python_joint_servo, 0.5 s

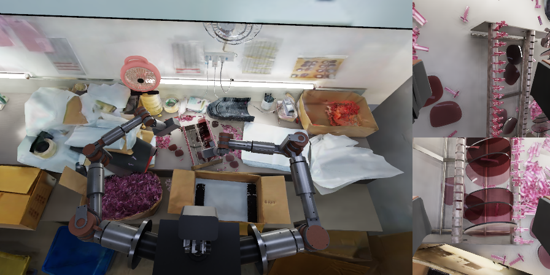R joints 5 82 0 -81 67 78 69, 500 -46 294, 47 16 -87, 33 -94 0, 72. L joints 4 61 -10 -67 100 -64 107, 637 192 288, 39 -34 -86, 28 -84 46, 72. Camera -94 -12 1430, 52 0 -86, 4 -100 2
right.servo_j([0.085, 1.434, 0.003, -1.409, 1.175, 1.365, 1.199])
right.gripper.move(0.072)
left.servo_j([0.068, 1.060, -0.176, -1.175, 1.749, -1.121, 1.872])
left.gripper.move(0.072)

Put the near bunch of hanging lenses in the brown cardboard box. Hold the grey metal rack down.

right.servo_j([0.067, 1.421, -0.013, -1.412, 1.156, 1.348, 1.211])
left.servo_j([0.068, 1.117, -0.168, -1.104, 1.744, -1.102, 1.887])
left.gripper.move(0.056)
